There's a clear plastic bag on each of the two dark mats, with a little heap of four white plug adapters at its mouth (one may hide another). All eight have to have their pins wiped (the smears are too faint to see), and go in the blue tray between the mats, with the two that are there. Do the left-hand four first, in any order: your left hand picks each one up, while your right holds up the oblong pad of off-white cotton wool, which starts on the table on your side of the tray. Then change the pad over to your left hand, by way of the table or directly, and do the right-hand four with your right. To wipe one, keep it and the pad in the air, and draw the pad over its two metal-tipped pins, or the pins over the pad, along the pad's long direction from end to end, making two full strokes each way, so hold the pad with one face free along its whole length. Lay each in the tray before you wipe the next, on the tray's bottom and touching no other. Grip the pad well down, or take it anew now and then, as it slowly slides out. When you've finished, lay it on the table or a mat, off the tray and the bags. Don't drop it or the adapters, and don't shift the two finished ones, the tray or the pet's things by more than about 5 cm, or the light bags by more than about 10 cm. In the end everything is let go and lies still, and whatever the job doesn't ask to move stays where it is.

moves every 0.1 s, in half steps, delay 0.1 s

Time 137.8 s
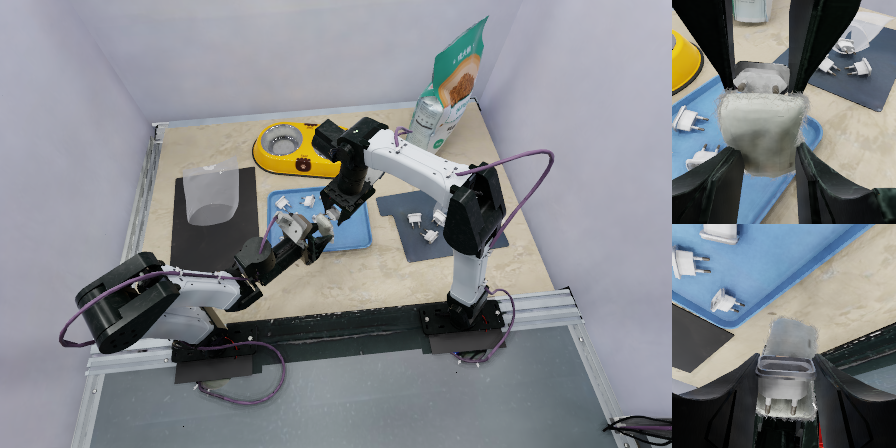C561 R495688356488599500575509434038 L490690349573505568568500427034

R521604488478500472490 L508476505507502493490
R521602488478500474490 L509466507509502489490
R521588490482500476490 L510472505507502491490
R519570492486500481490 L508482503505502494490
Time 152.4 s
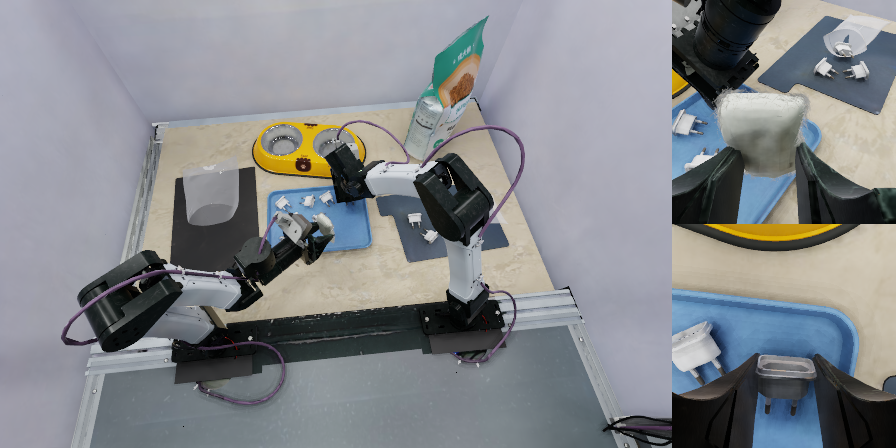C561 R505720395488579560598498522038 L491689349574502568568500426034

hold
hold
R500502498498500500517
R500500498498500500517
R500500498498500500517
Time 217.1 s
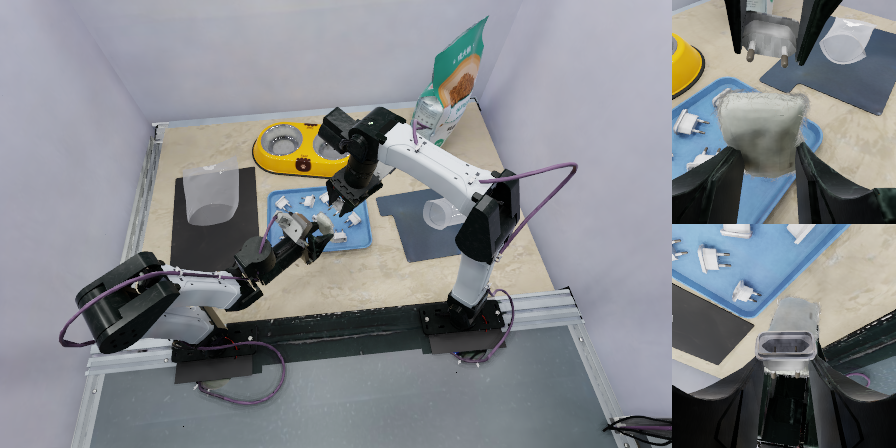C561 R497676356484598508566517427033 L490688350573502568568500427034

R493494489
R497500492
R499500494
hold
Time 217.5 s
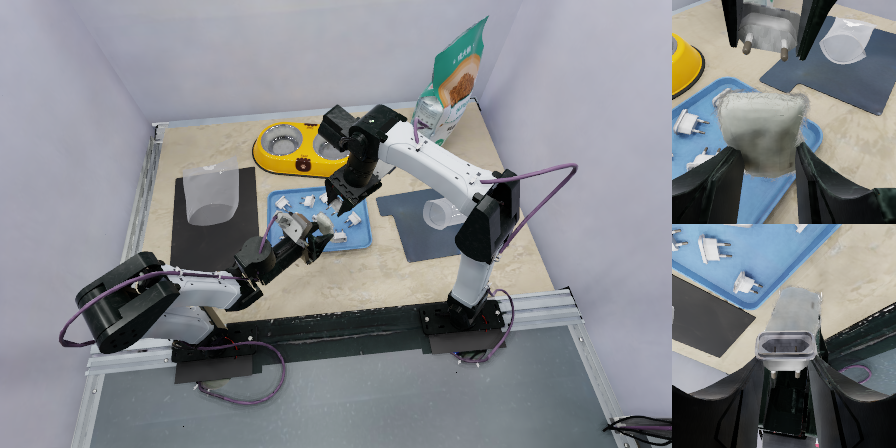C561 R496675355483598507566517426033 L490688350573502568568500427034

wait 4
R500516500496500496490
R500532498493498491490
R500562498485498485490
R502588496480498478490
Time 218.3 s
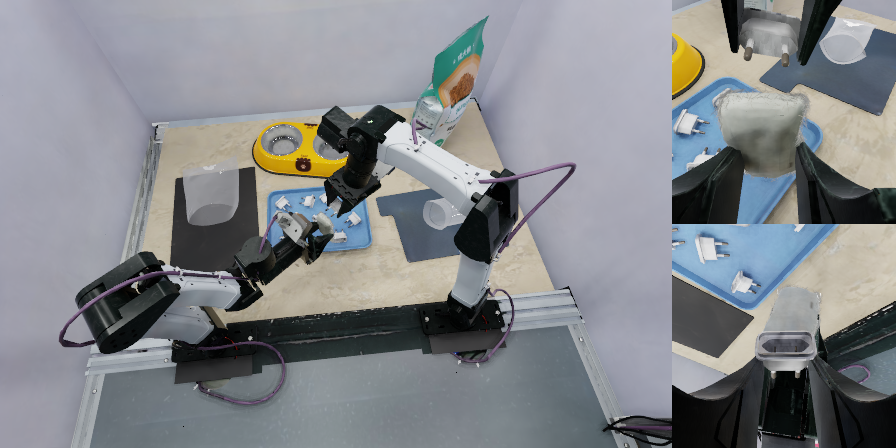C561 R496675355483598506566516427033 L490688350573502568568500427034

R504592496480498476490
R509598495478500474490
R509602493476500474490 L500496500
R509596493478500474490 L500496500
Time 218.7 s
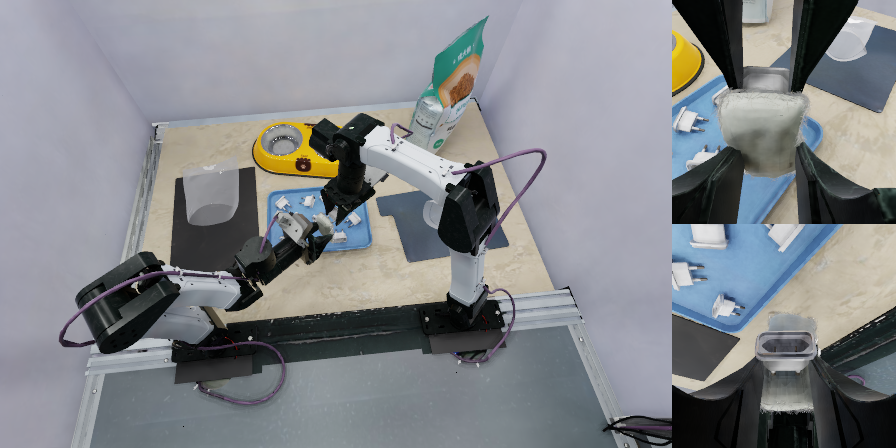C561 R495687355493600497567502426033 L490689349573503568568500427034

R511586491480500478490 L500496500
R511572491484500480490 L500496500
R511534491493500491490
R509504493498500498490
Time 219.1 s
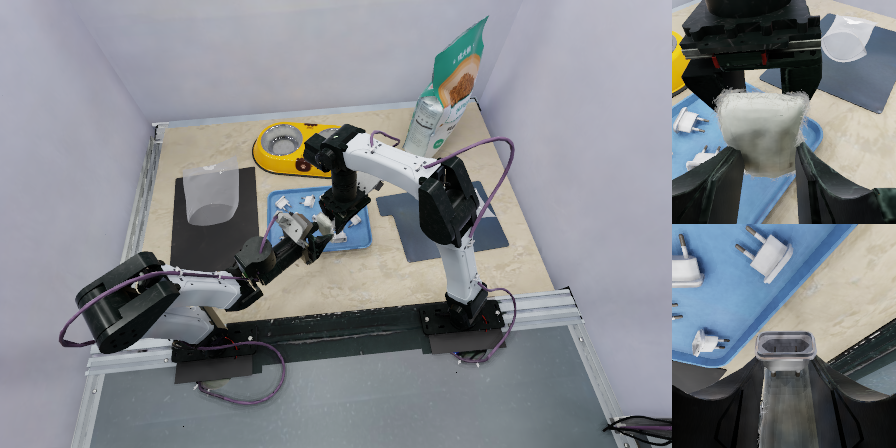C561 R495699355503599488567489426033 L490689349573503568568500427034

R509462493507498509490
R507428495515500515490
R507400495522500524490 L498504500
R505382494526500528490 L498510498
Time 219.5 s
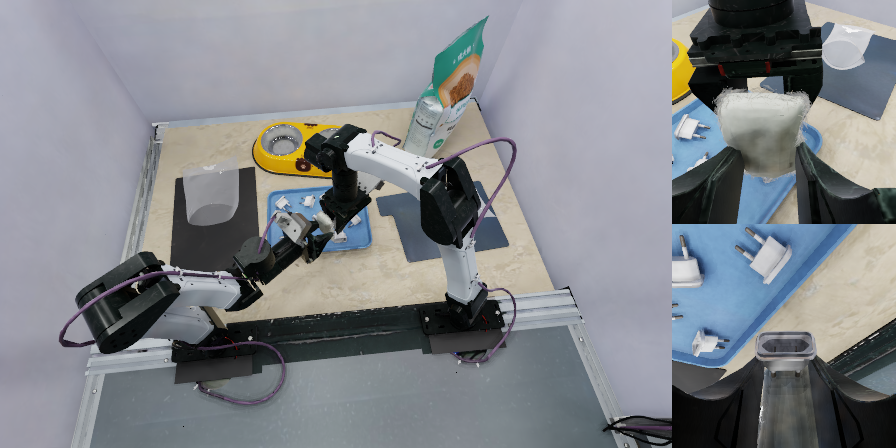C561 R496698355502599489567490426033 L491687350573500568568500427034

R505400494520500524490 L498518498495502506490
R505426494514498519490 L498518500495500506490
R502474496503498506490 L498518500495500506490
R500504498498498500490 L498516500496500504490
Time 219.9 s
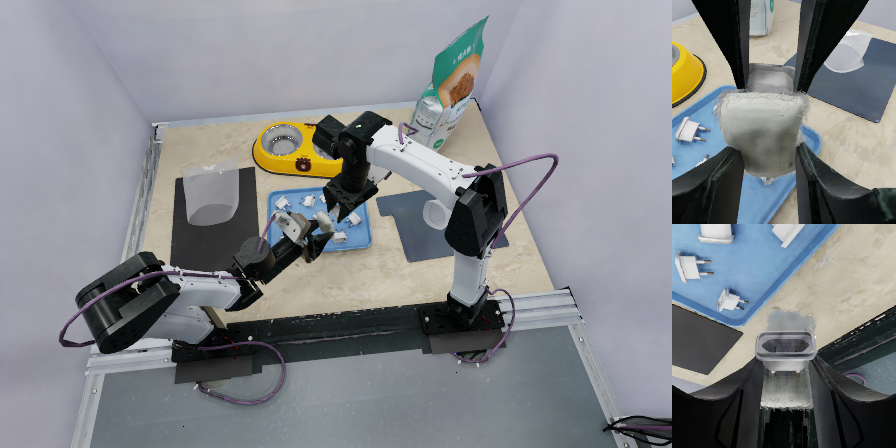C561 R496682355490599501567508426033 L491686350573499568568500427034

R500538498491498491490 L498514500
R502568496484498482490 L498510500
R502568496484498482490 L498506500
R504582496482498480490
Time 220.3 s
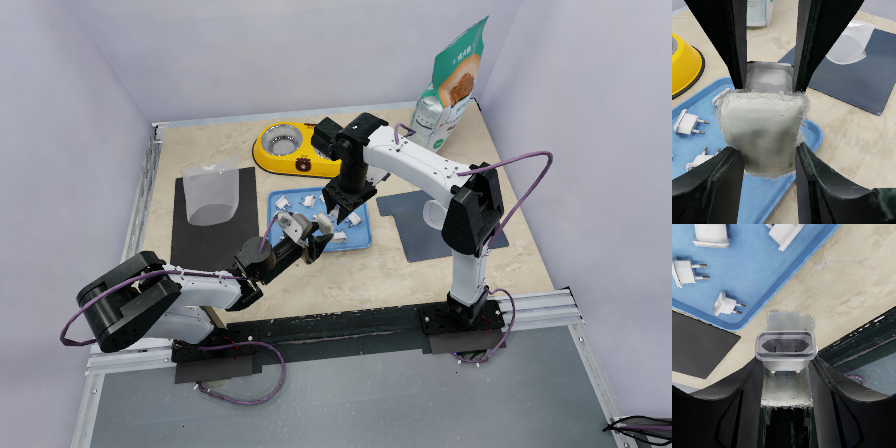C561 R496686355493600498567503426033 L490689350573502568568500427034

R507582495482498478490 L500494498
R507568493484500482490 L500494498
R507564493485500485490 L500494498
R507550493487500487490 L502492500
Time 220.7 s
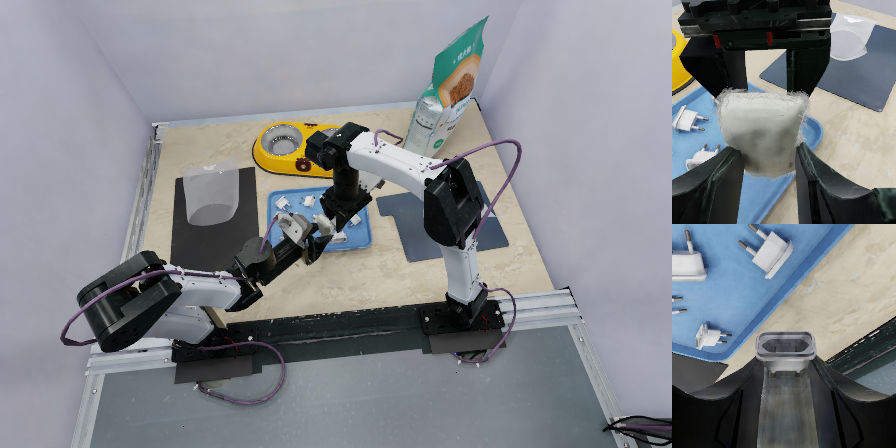C561 R496697355502599490567491426033 L490689349573503568568500427034

R507518493494500495490 L502490500
R507494495500500500490 L502490500
R505448494511498513490 L502492502
R505410494518498522490 L502494500
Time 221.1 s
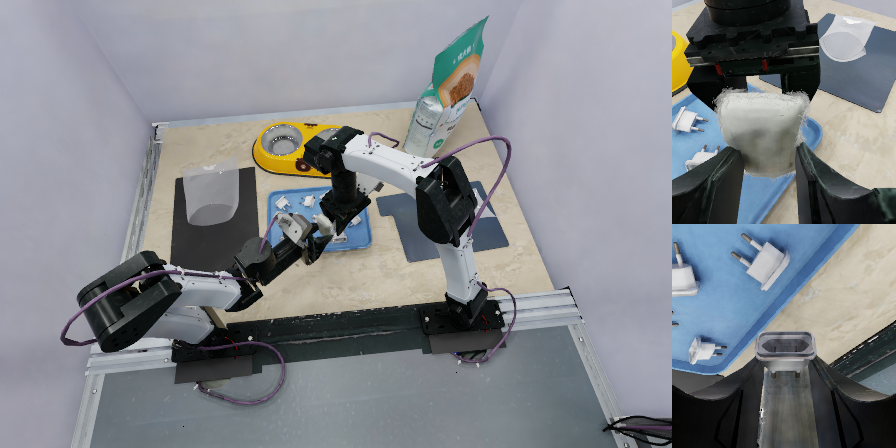C561 R496700355504599488566488426033 L490689349573502568568500427034

R504374496527498531490 L500496500
R504360496531500535490
R504384496526498528490 L500506500
R502414498518498522490 L500506500
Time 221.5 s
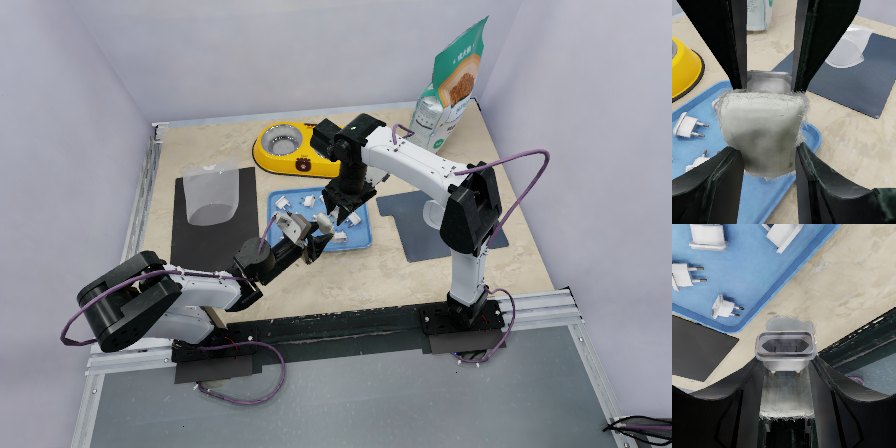C561 R496683355490600500567507426033 L491687349573500568568500427034

R498450500511498513490 L500506500
R498472500505498509490 L498506500
R500482500504498504490 L500506500
R500482500504500504490 L500506500
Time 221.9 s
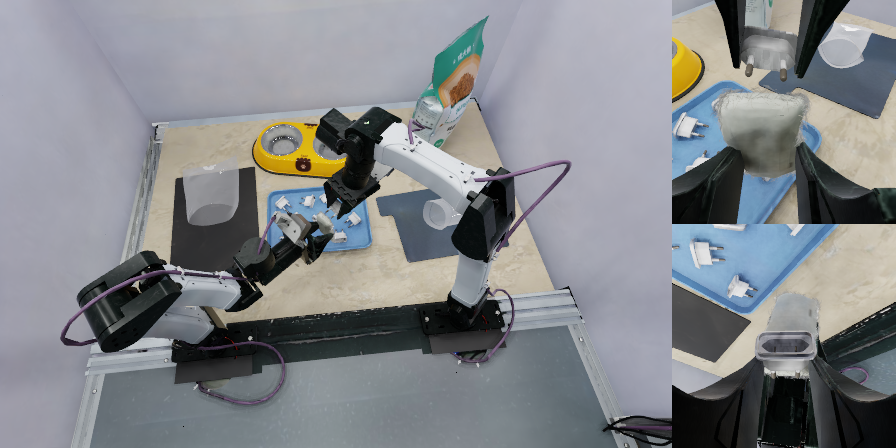C561 R496677355485599505566514426033 L491688349573500568568500427034

R500482500506500505490
R500482500506498505490
R500482500504500504490
R500486500
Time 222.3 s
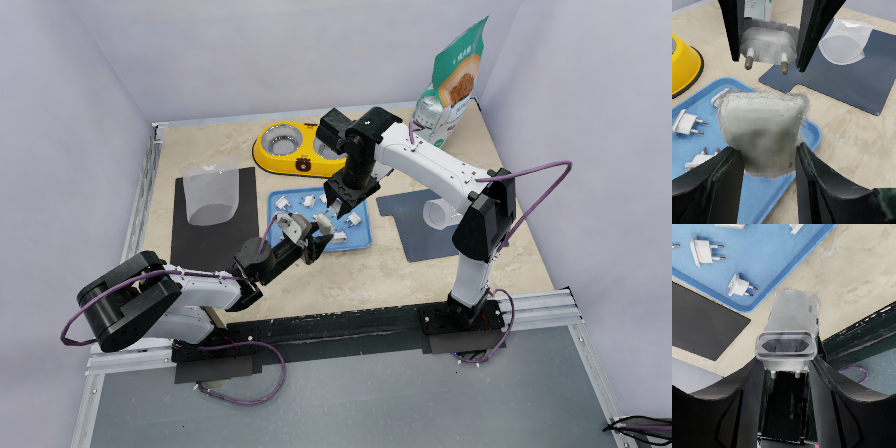C561 R496677354484599505566514427033 L490688349573501568568500427034

R500492500
hold
hold
hold
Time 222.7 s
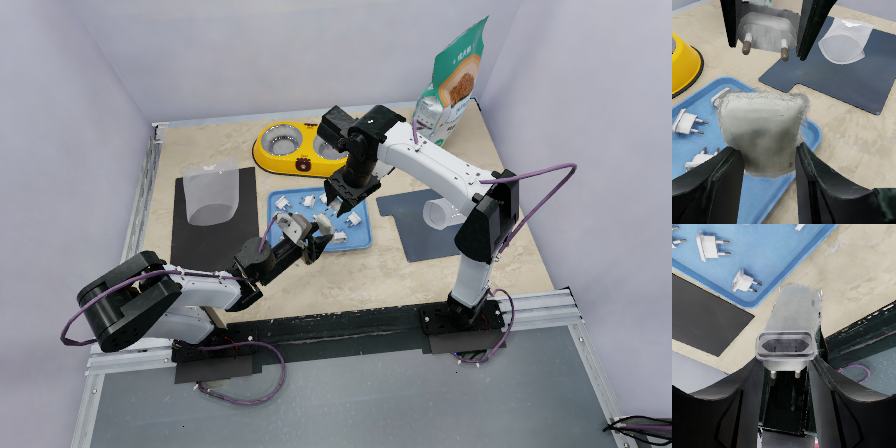C561 R496675354483598507566517427033 L490688349573502568568500427034

R515516533500492498490 L463508465495500516490
R530532567502486496490 L424516429489502529490
R501566576503474490490 L419548414477506560490
R467602577503466486490 L437594420464510591490
R425630548505456484490 L460658436444516628490
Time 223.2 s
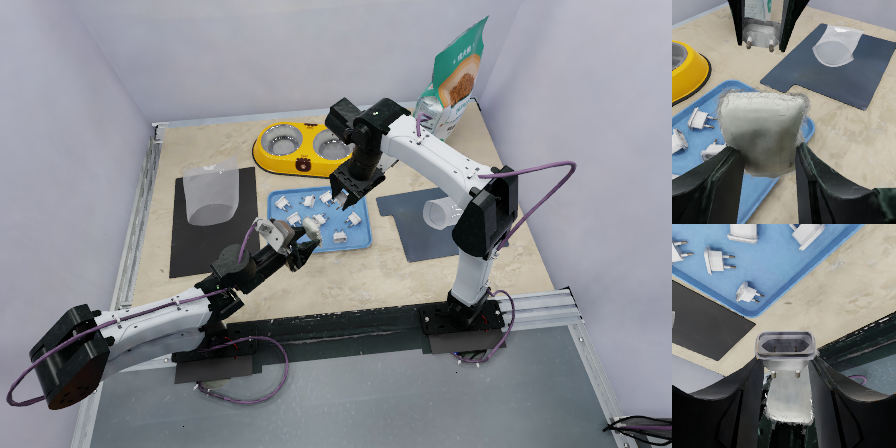C561 R499677361484598506569516430033 L483680341575502567567503425034

R409640524507450485490 L455684438435520647490
R408630498511450487490 L442648433439528643490
R409622488513452489490 L434610428442534631490
R432618492509464487490 L432580428441542621490
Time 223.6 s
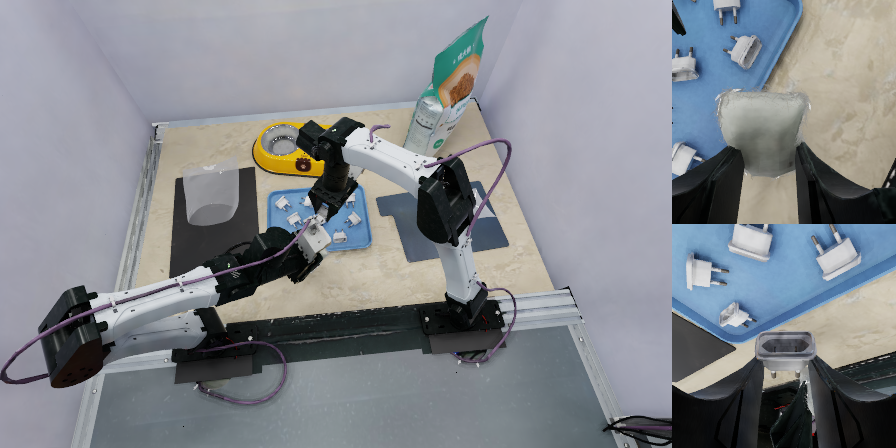C561 R486696361490600501584509447033 L482700334560563549552516416034

R456618500503476484490 L432558426438548613490
R481602514501486484490 L438572434439540599490
R496586520501494486490 L443588441442532587490
R502564520501496488490 L450580451454522564490
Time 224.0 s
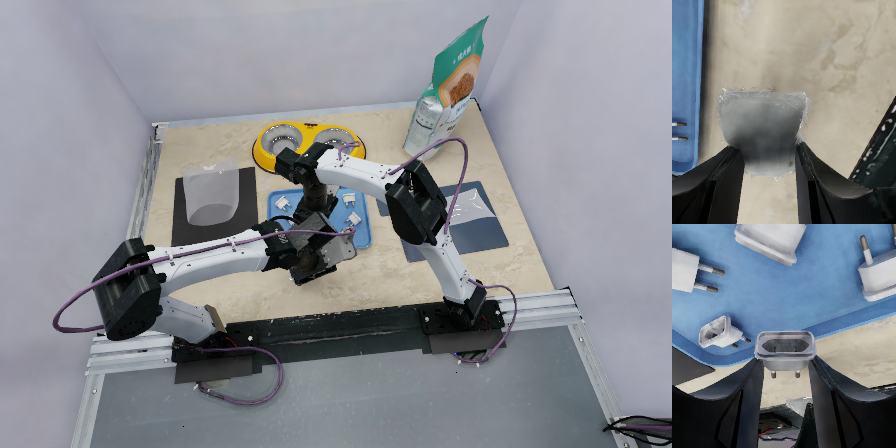C561 R478711357496600498591503458033 L478711328524595519529512405034

R502552518503496490490 L461556462468516543490
R503546516503496492490 L480522476482510522490
R507544515503498490490 L491506485489508513490
R507540513503498492490 L495502488491508509490
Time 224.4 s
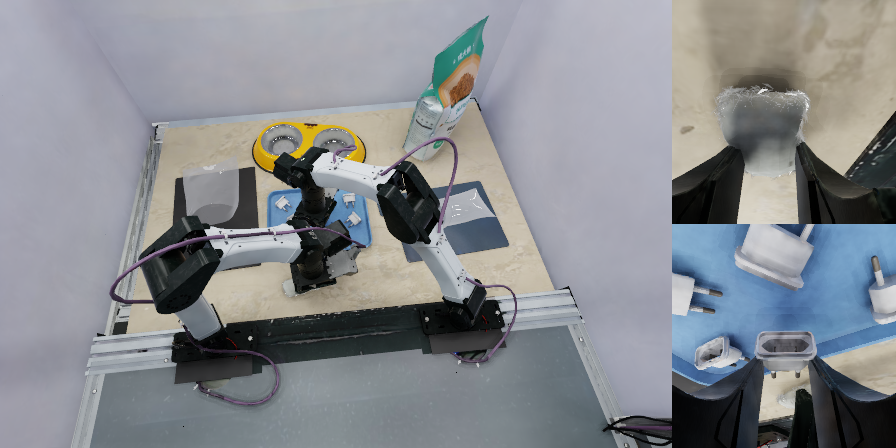C561 R478715358498600497591501459033 L473721325503600504523503403034

R507534513503498492490 L493500487491508509490
R507532513503498492490 L491498485491508507490
R507530513503498492490 L493496485493506505490
R507530513503498492490 L491496485493506505490
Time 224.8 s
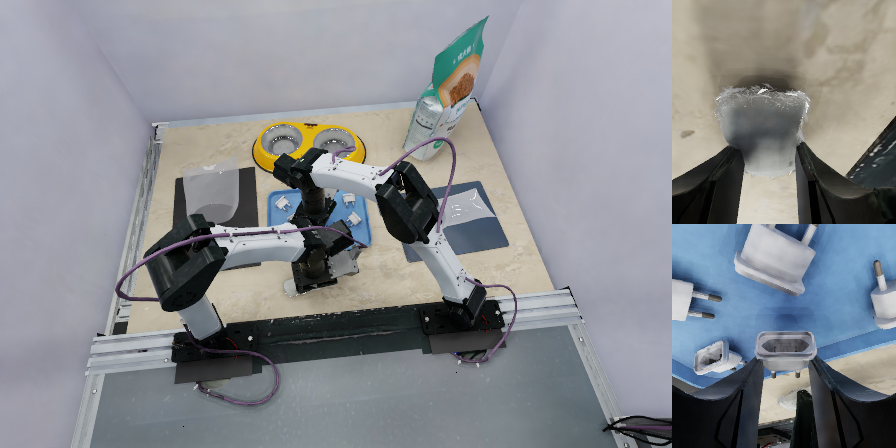C561 R478717358499600497591500459033 L473721325502600503522503403034

R507526511503498494490 L491496485493506505490
R507516509 L493498487493506505490
R503504506 L495498491496504504490
R504500504 L496498496
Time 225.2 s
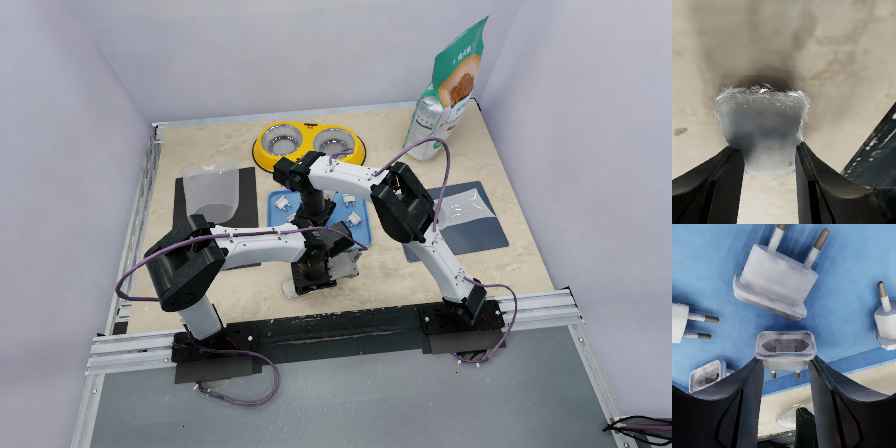C561 R478720359501600498592498460033 L473721323500600501520501402034

R504500500
R504500500
R504500498
R504500498
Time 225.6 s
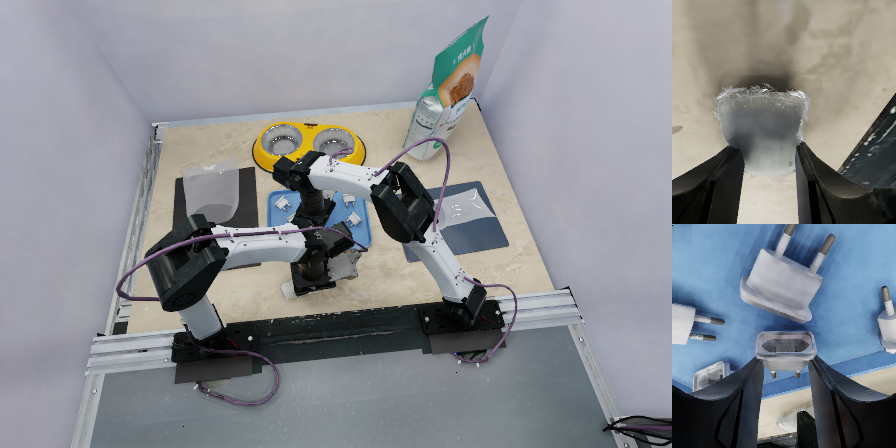C561 R478720360501600499592499460033 L472721323499600500520500402034

R504500498
R504500496
R502500496
R502500496
R502500496
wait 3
R498496500
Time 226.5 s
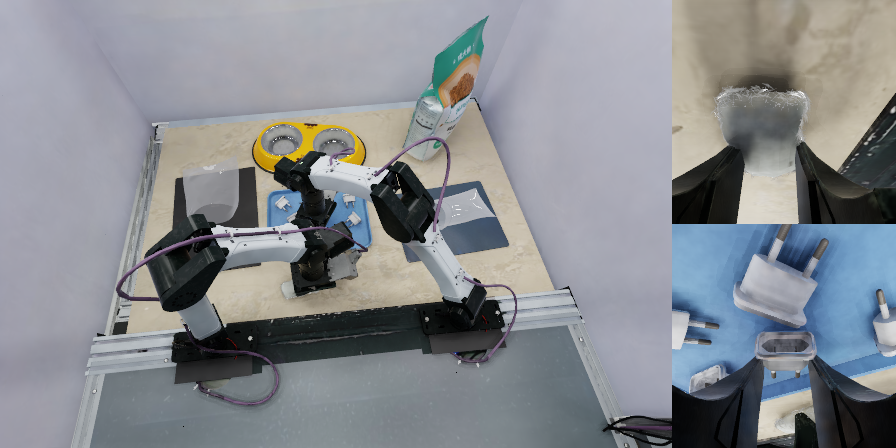C561 R479721360502600499592498460033 L472721323499600500520500402034

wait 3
R498496500500500500522 L502500502500500500533
R498496500500500500522 L502500502500500500533
R498496500500500500521 L502500502500500500531
hold
hold
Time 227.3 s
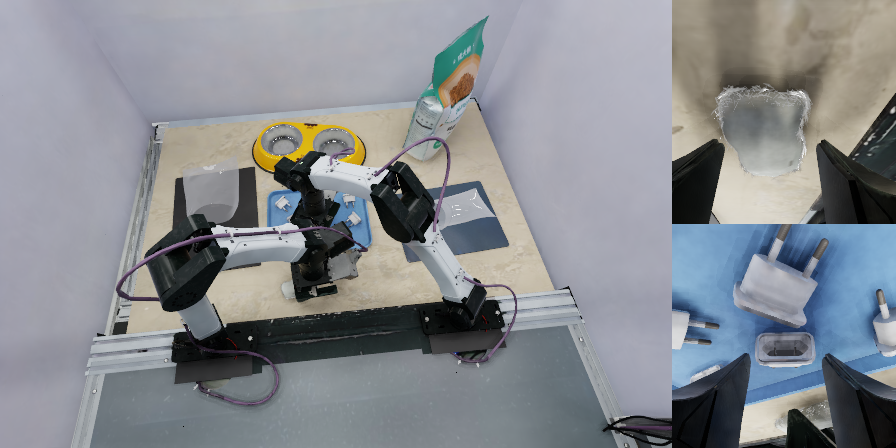C561 R479721360502600499592498460054 L472721323499600500520500402066

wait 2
R498470500503500506500 L500478500505500490500
R498444500507500511500 L500452500512500481500
R498424502511500515500 L500434500517500471500
R498412500513500517500 L498424498519500468500
R547422494500504502500 L454438480500496500500
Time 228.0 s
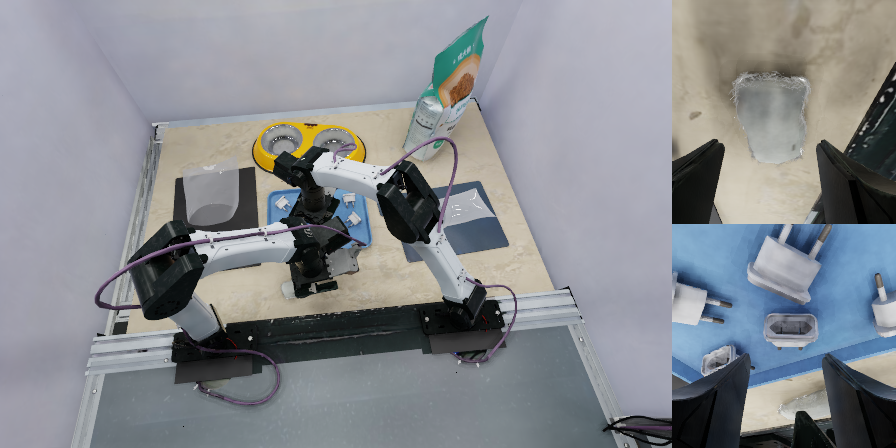C561 R477713361496600503592504460054 L474713324510599507520505402066

R595438488489506485500 L413456464479492532500
R646460487484510480500 L360470453474486540500
R674470486485510483500 L328468452479480530500
R683470480491508489500 L304466472486464517500
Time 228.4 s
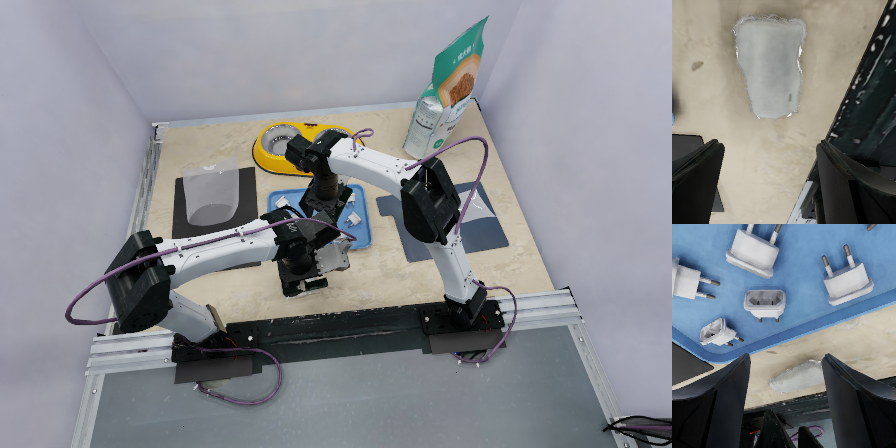C561 R489703361498600502590503456054 L465705322505600504523503403066

R668464483496506498500 L298462488491454509500
R658466486500504500500 L317468528491436507500
R656474488498502500500 L333478549485426509500
R605490489 L360482578483418507500
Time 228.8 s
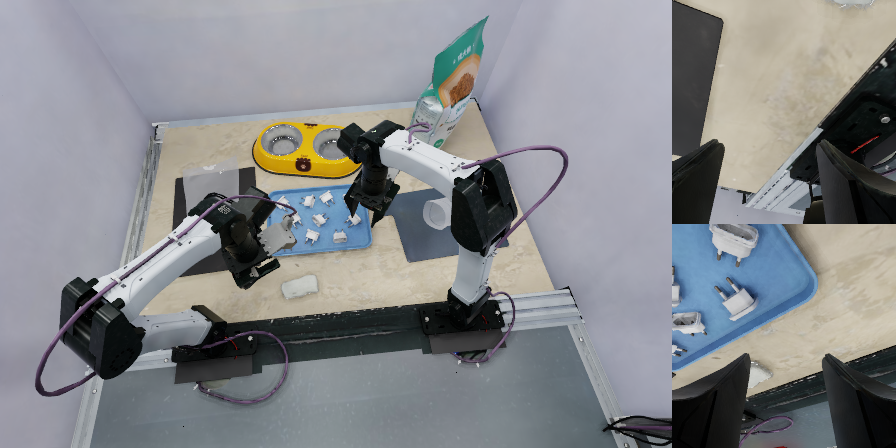C561 R517696360500600501586500449054 L436698325502600506555504416066

R557504489496494498500 L384474606490412501500
R515514487494490497500 L433482578494442499500
R503520484494492497500 L469492535498470498500
R501518486494494497500 L499498494498492498500
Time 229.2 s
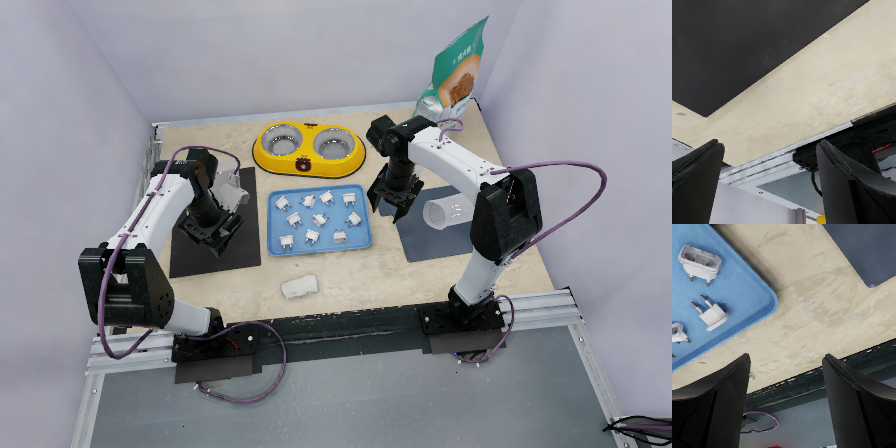C561 R527693360499600502585501448054 L418695340498600500584501446066

R501518486494496497500 L505500486
R499514492 L505500488
R496510496 L505500488
R496506500 L505500488
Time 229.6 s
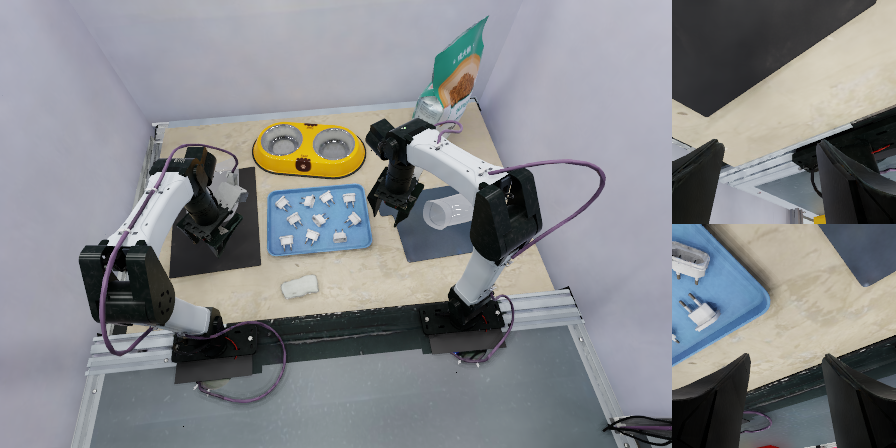C561 R528694359501600499586499449054 L418695341499600500585501447066

R496504502 L503500488
R498504502 L503502488
R498504502 L501504490
L501504492
